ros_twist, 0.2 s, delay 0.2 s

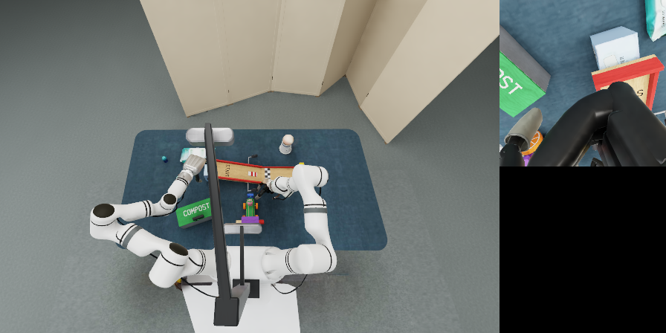R 350 -55 67, -29 82 -49, 75 -12 -65, 63, tips -21 86 130, -32 144 146, -32 80 87, -42 81 67, -56 83 55. L 425 214 214, -2 -20 -98, 95 -32 5, 90, tips -1 75 138, 9 158 144, 18 80 84, 35 78 77, 50 82 63. Camera -43 -29 1260, 43 1 -90, -2 -100 -2

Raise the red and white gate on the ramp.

right_twist: {linear: {x: 0.002, y: 0.058, z: 0.049}, angular: {x: 0.00, y: 0.00, z: 0.00}}
right_gripper: {position: 0.070}
right_thumb: {thumb_x: 0.000, thumb_y: 0.000, thumb_z: 0.000}
right_index: {index_x: 0.000, index_y: 0.000, index_z: 0.000}
right_middle: {middle_x: 0.000, middle_y: 0.000, middle_z: 0.000}
right_ring: {ring_x: 0.000, ring_y: 0.000, ring_z: 0.000}
right_little: {little_x: 0.000, little_y: 0.000, little_z: 0.000}
left_twist: {linear: {x: 0.000, y: 0.000, z: 0.000}, angular: {x: 0.00, y: 0.00, z: 0.00}}
left_gripper: {position: 0.096}
left_thumb: {thumb_x: 0.000, thumb_y: 0.000, thumb_z: 0.000}
left_index: {index_x: 0.000, index_y: 0.000, index_z: 0.000}
left_middle: {middle_x: 0.000, middle_y: 0.000, middle_z: 0.000}
left_ring: {ring_x: 0.000, ring_y: 0.000, ring_z: 0.000}
left_little: {little_x: 0.000, little_y: 0.000, little_z: 0.000}
